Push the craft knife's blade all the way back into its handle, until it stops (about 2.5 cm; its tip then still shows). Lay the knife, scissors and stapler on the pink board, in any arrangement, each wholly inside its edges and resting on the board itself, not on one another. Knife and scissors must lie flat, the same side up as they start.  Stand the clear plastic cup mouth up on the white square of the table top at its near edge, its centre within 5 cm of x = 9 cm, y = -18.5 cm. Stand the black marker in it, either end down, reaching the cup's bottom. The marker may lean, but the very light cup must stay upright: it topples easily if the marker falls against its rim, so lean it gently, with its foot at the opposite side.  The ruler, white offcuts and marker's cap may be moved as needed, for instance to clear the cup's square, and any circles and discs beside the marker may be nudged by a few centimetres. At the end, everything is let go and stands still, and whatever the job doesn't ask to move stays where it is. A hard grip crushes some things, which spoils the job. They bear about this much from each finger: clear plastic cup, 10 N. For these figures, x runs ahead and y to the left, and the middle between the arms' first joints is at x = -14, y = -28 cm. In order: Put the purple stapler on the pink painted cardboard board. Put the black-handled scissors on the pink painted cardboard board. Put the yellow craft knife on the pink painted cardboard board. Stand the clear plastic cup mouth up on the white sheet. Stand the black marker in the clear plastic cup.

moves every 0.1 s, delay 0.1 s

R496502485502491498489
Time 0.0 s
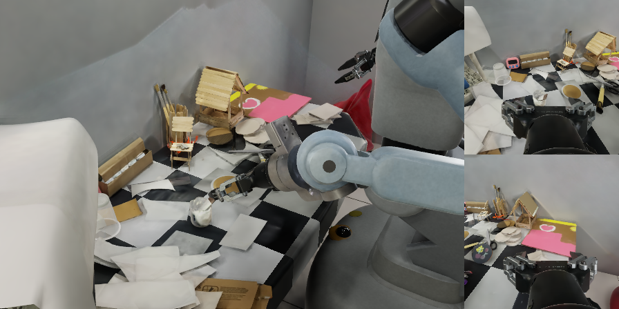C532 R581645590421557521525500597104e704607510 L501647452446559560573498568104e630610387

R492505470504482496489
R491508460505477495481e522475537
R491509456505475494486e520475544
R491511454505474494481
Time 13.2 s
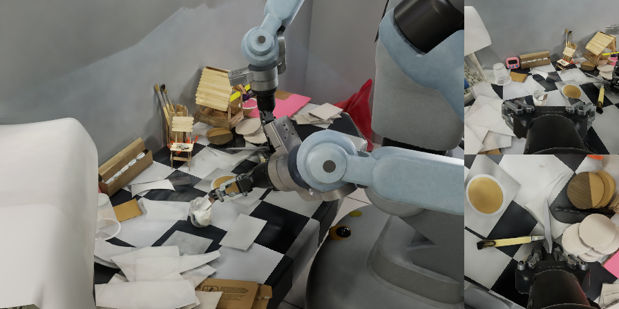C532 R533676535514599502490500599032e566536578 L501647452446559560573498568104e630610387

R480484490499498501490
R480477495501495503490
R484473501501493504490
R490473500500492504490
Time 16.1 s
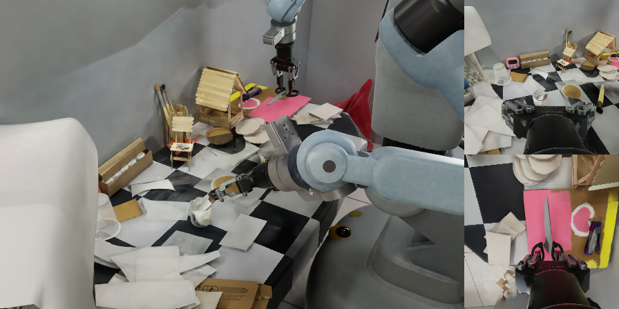C532 R549669612511598515418500557032e585516587 L501647452446559560573498568104e630610387

R501519510
R502518507
R501511503
R500504501
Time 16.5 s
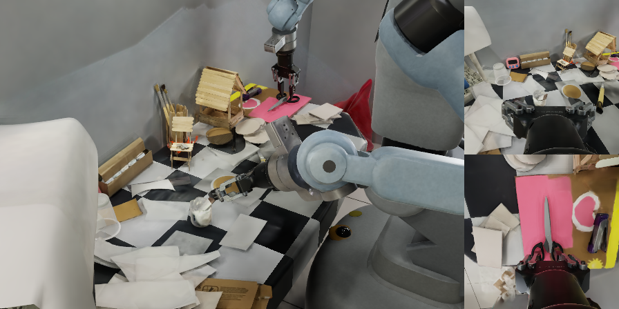C532 R550676616511598515418500557032e585522591 L501647452446559560573498568104e630610387

R498500501500500501514
R499501501500500500510
R501501501500500500508
hold
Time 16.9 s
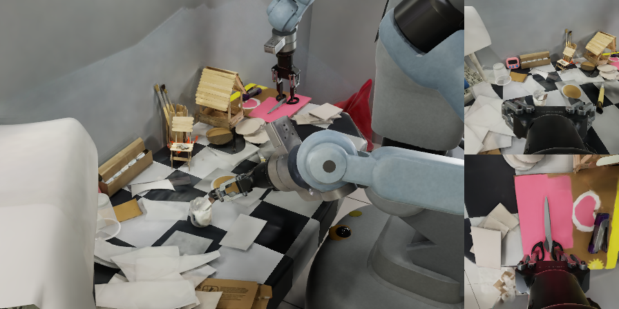C532 R550676617510598515418500558041e585523591 L501647452446559560573498568104e630610387

hold
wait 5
R500483500
R499467500
R494461487499496501500
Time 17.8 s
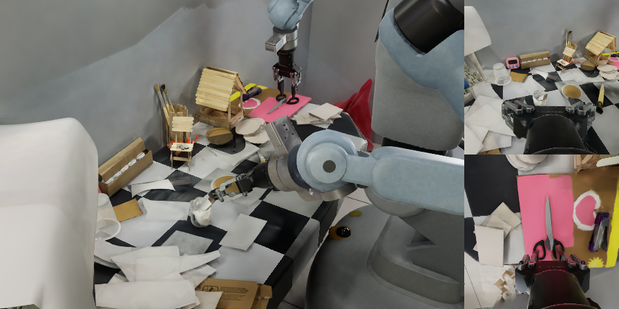C532 R551672617511598515418500557041e586520591 L501647452446559560573498568104e630610387

R493465471498493501500
R490479451497490500500e508481492
R487490441496487500500e503491496
R488496434494487501500
